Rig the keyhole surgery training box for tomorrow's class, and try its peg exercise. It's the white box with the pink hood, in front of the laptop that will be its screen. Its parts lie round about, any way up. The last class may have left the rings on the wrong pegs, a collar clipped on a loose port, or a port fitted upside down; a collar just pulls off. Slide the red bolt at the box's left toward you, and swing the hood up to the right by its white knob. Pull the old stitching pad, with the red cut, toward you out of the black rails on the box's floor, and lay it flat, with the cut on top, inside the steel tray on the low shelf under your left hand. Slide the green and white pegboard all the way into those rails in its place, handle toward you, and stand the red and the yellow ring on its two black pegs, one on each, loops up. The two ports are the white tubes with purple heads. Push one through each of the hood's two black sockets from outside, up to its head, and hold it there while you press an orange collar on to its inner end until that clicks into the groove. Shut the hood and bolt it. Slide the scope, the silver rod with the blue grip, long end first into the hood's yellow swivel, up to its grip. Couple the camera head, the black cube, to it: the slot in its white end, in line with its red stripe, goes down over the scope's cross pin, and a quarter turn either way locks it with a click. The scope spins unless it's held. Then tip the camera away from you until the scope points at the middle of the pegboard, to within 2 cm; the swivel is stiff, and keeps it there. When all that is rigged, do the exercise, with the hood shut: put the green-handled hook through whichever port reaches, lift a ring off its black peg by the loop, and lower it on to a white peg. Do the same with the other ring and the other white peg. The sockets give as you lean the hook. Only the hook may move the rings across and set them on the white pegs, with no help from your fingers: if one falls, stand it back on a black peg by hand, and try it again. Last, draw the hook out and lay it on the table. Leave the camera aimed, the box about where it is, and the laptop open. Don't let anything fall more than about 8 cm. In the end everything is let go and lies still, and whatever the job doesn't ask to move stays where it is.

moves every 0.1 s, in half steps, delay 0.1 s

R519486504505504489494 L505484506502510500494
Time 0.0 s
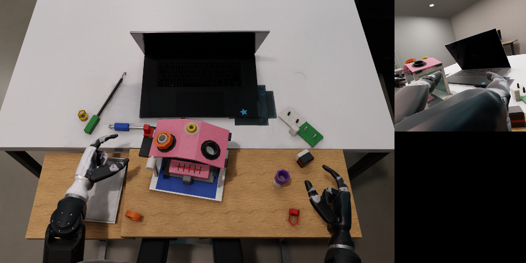C562 R573682319438481576572525565065e565702214 L453692340589510544456494590064e427705240

R539470506512508477494 L501468514504520500493
R551458509517510470492 L502460522502526498490
R557454508517510468494 L501460526501528494494
R557452508515510466493 L503460528499530488491
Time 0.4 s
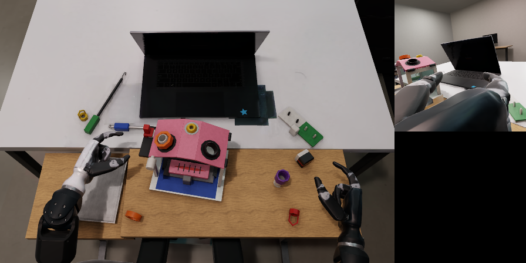C562 R579677320439484577577509563056e569701216 L456688341595508530470495595054e422703245

R557450506515512466500 L503462528498530484494
R555450506517512466500 L503460526498530482491
R553450507517510468500 L502462524498528480494e463460554
R535468505510506481500 L496474519499516488500e465470534
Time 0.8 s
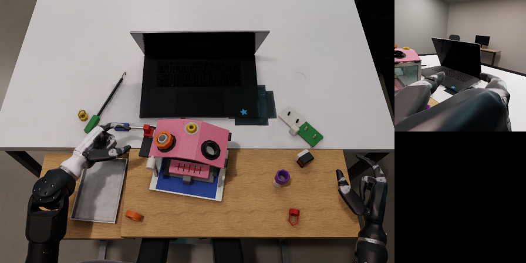C562 R589669321441489580581485557050e577699218 L459682344600496507492499600041e417697255

R532470501508506483500 L499482514497514492500
R530470501508508481500 L507480509497516486500
R530470501508508481500 L507480509499516486500
R524474500507504485500 L503482510499510490500e486480522
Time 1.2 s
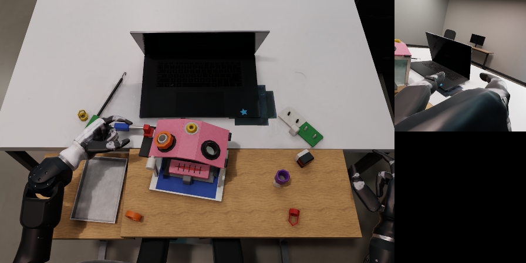C562 R595664322443492582580472553050e582697219 L460679346599488496504501600039e414693261

R514484499505502493500 L505482508499508490500e486482518
R506492499 L507484507499508492500
R502496500 L507484507499506492500
R502496500 L507484505501506492500
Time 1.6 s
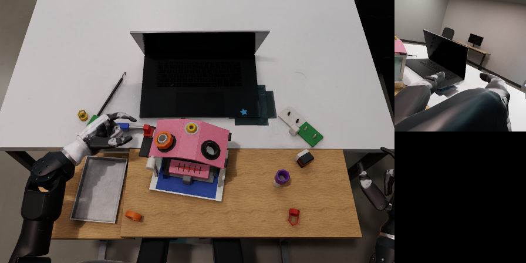C562 R597662322444493582580468551050e584696220 L462676347597481489512502599039e413691264

R502494498 L507484505501506492500
R500494498 L507486505499506490500e491486515
R500496498 L507484505499506492500e489486513
L501494506
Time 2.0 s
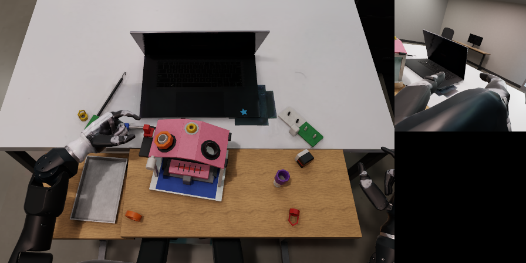C562 R598662322444493583580467551050e584696220 L465674346595475484517501599039e414690266

L493494507
L492494505
L494496505
L494494505
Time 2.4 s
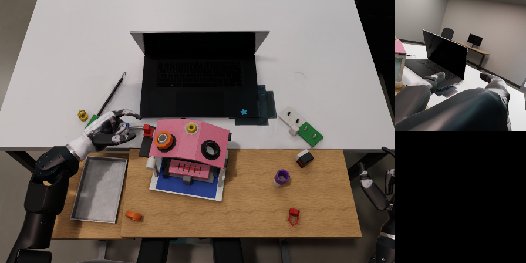C562 R598661322444492583580467551050e584696220 L465673347595475483518501598039e413689267

L496496502
L496498500
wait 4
L514504499
L528508495
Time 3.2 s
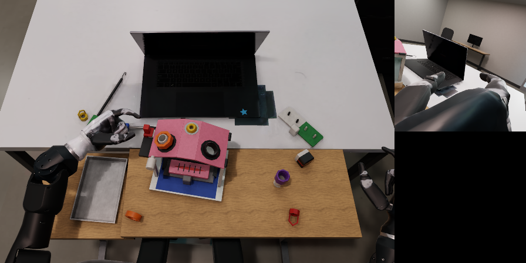C562 R598661322444492583580467551050e584696220 L465673347595475484517501599039e413689267

L537512492
L543514490
L527510493
L514506497500502500464e496498498
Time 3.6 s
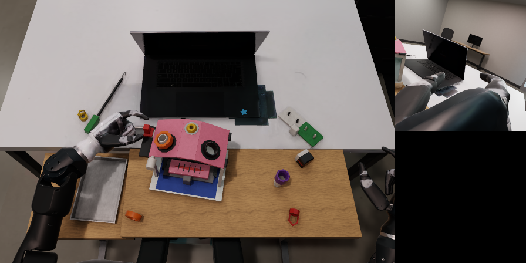C562 R598661322444492583580467551050e584696220 L471674346595474483517500598039e416690266

L504504500500500500464e490496501
L500502498500500502493
L500502498500500502492
L500502500500500500492
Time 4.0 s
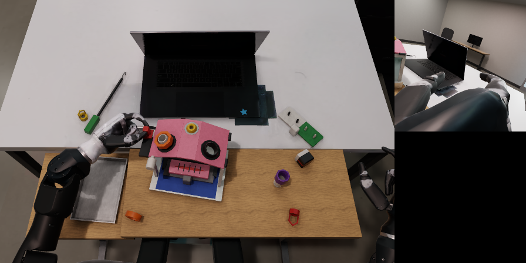C562 R598661322444492583580467551050e584696220 L472674346595474483517500598013e415690266

L499500488
L498500480
L496502476
L496502484
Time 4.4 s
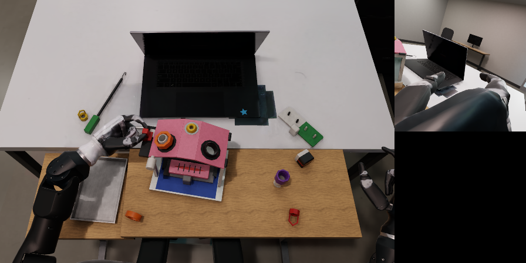C562 R598661322444492583580467551050e584696220 L471674344595474483517500598013e414691264

L499502486
L498502484e477496488
L498502482e473494487
L496504482
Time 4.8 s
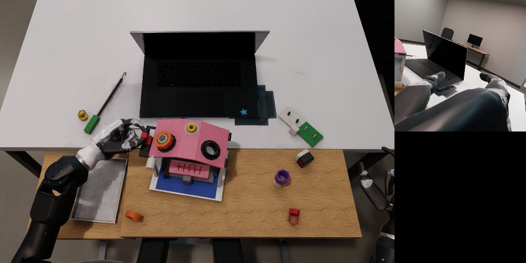C562 R598661322444492583580467551050e584696220 L471674341595474484517500599013e412691262

L496504484
L497504490
L498502496
hold
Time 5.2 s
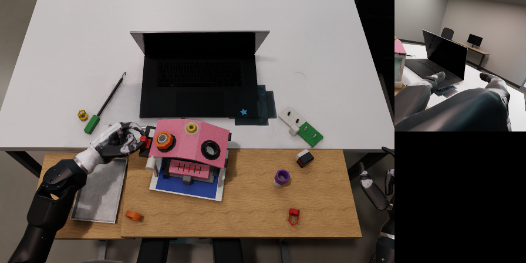C562 R598661322444492583580467551050e584696220 L471674339595474483517500598013e410691261

hold
L500502498500500502522
L500502498500500502522
L498502500500500500515
L502500500500500500505
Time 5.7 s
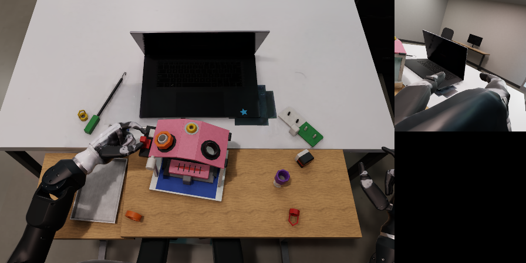C562 R598661322444492583580467551050e584696220 L470674339595474483517500598024e410691260

hold
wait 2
L476506504
L453512509502500502500
L455510511513494513500
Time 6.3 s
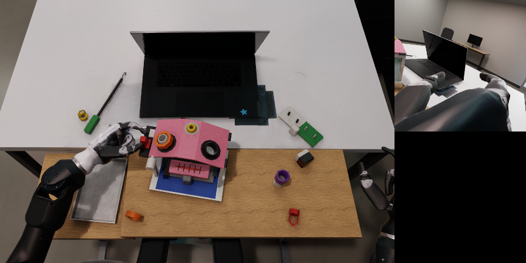C562 R598661322444492583580467551050e584696220 L469675339595475483518500598025e409691260

L471502511522490522500
L484496506527490525500
L488494505527490525500
L492494503527490525505
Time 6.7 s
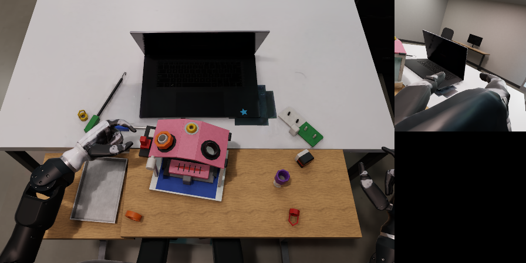C562 R598661322444492583580467551050e584696220 L463676341599491486513488598025e405689260

L494496501527490525505
L496494498529492525505
L496494498529492525500
L498496498528492523500
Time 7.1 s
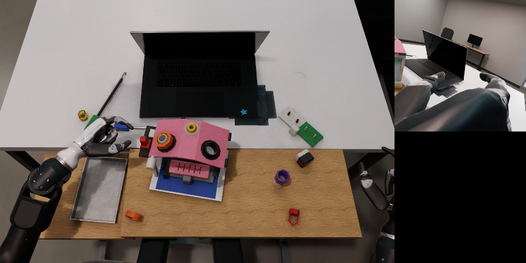C562 R598661322444492583580467551050e584696220 L462675342599511494509471595028e403688259

L500496496528492523500
L499496494527492523500
L499492494528492523500
L499492492530494523505
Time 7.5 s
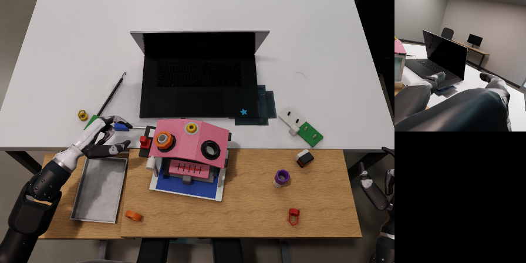C562 R598661322444492583580467551050e584696220 L461674342595530505510452587028e401687257

L499494490530494523505
L501496490528494523505
L501494488528494521500
L503494486530496521500
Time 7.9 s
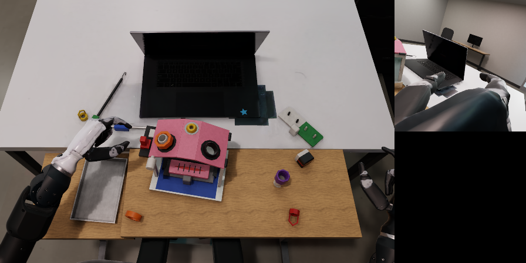C562 R598661322444492583580467551050e584696220 L461673340590541516514438577031e400687256

L503494486530496523500
L503496486530498523500
L502494484530498521500
L502498482530498521505
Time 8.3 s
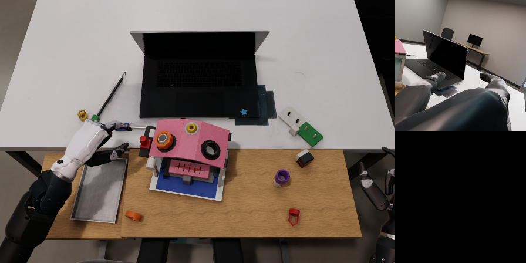C562 R598661322444492583580467551050e584696220 L461672338582550529523426563031e398687254

L504498479530500521505e477486490
L506500479530502521505e471480493
L506502477531502525500
L508504477529504525500
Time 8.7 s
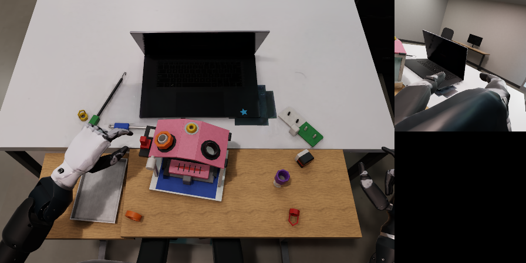C562 R598661322444492583580467551050e584696220 L462671335574554541535418545034e395686252

L508502475528504523500
L508504475530504521500e470472499
L511506473530506521500e464466502
L511514473529508525500
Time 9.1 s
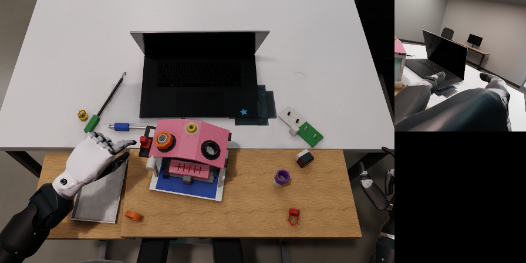C562 R598661322444492583580467551050e584696220 L464671330567554551548416526034e392683251

L513508475528508523500
L513508475528510521500e479474508
L515508474526510517500e477468512
L509508485518508516500
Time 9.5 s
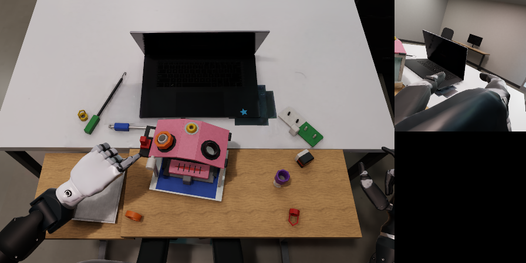C562 R598661322444492583580467551050e584696220 L467673324562553558562421506035e388679251

L509504489513506511500
L509502491511506507500
L511506491511506507500e491482515
L511506491511506507500e490478517
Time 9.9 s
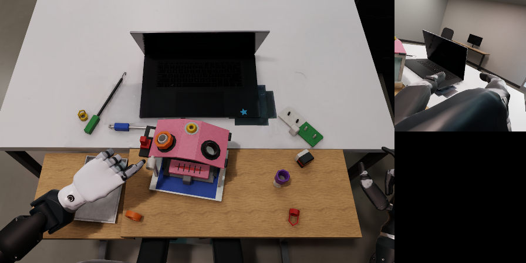C562 R598661322444492583580467551050e584696220 L469674322561552560567426496035e386676253

L509506493511506509500
L510504495511504507500
L506502497506502503500
Le497492506
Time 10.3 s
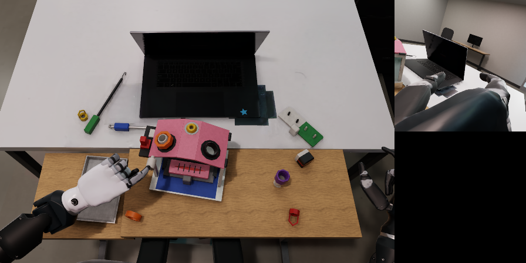C562 R598661322444492583580467551050e584696220 L471675319561550561570429488035e385674255

Le497492506
hold
L498498504
L498498504
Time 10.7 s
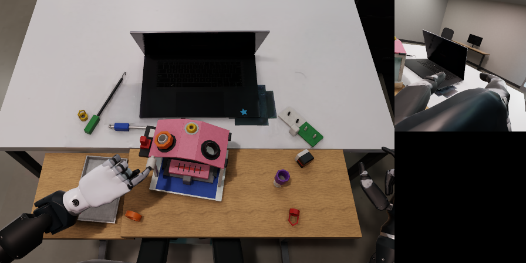C562 R598661322444492583580467551050e584696220 L471676319561550561570430488035e385673255

L498498502
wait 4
L509506507
L518514516
L524520520
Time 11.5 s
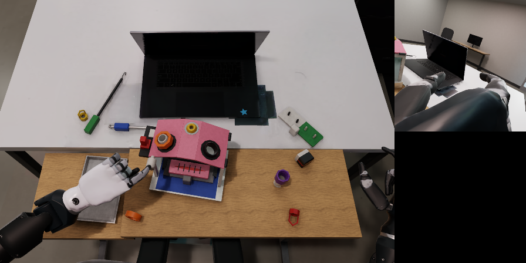C562 R598661322444492583580467551050e584696220 L471676321561550562570430488035e385673256

L528520519
L519512510500502500462e512500519
L508504503500502500462e503494512
L502502500500502502487
